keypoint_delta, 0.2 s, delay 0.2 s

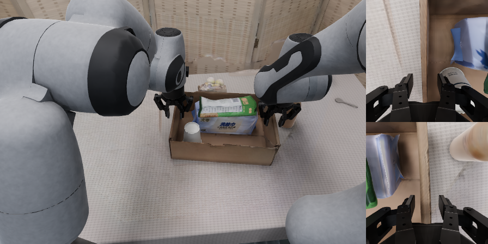R 291 717 609, 0 100 0, 99 0 -12, 38. L -54 717 655, 0 100 0, 99 0 -12, 39. Camera 825, -3 76 65, 100 3 0

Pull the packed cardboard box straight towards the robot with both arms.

R498500500538500496463499506 L502500500461499505538500495
